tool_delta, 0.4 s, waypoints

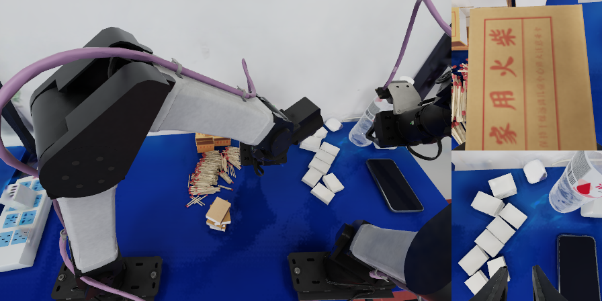R 337 381 340, -3 85 53, 100 -1 7, 20. L 85 473 359, 0 84 54, 100 -2 3, 35. Camera 546, 1 79 61, 100 -1 0

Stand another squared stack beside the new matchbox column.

R502493496504501498500 L526559543508501495495
